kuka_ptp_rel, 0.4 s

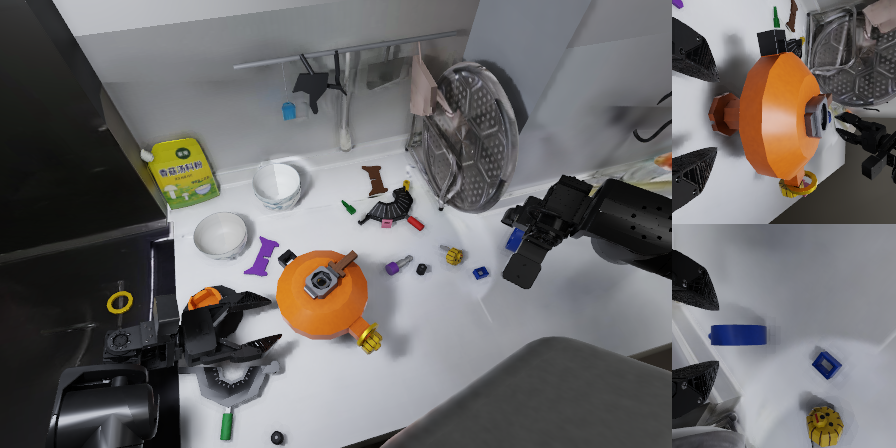R joints -48 -76 57 -118 44 2 84, 455 -421 106, 33 -37 -87, 75 66 0, 52. L joints -4 30 -1 -100 9 13 -80, 415 130 78, 11 -93 -34, -99 -12 0, 66. Camera 143 81 766, 54 -15 -83, -26 -97 0

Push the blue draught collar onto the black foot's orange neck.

R: PTP_REL {A1 0.60, A2 1.15, A3 0.88, A4 3.05, A5 1.26, A6 -0.82, A7 -2.23}
R: GRIP(52.4)
L: GRIP(66.4)
